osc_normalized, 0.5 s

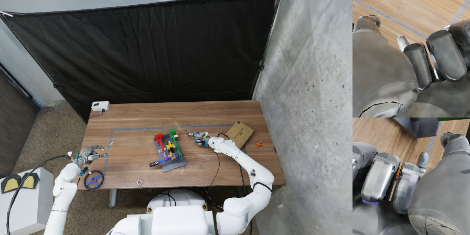R 627 -94 111, 14 97 -22, -44 26 86, 28, tips -42 -145 232, -39 -182 233, -13 -144 130, 6 -146 130, 25 -150 123. L 440 431 273, 22 -69 -69, 73 59 -35, 36, tips -38 140 236, -37 183 236, -12 143 138, 9 144 134, 28 149 125. Camera -86 2 1391, 56 -1 -83, -4 -100 -2

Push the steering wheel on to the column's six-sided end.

[0.000, 0.000, 0.000, 0.000, 0.000, 0.000, 0.35, 0.000, 0.000, 0.000, 0.000, 0.000, 0.000, 0.000, 0.000, 0.000, 0.000, 0.000, 0.000, 0.000, 0.000, 0.000, -0.189, 0.275, -0.167, 0.220, 0.092, 0.191, 0.18, 0.000, 0.000, 0.000, 0.000, 0.000, 0.000, 0.000, 0.000, 0.000, 0.000, 0.000, 0.000, 0.000, 0.000, 0.000]
